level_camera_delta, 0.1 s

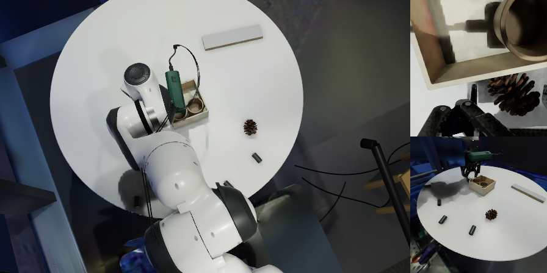R -161 1180 386, 3 100 0, 18 -1 -98, 72. Camera 1212, 0 97 25, 100 0 0

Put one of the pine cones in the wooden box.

R500505496500498503499
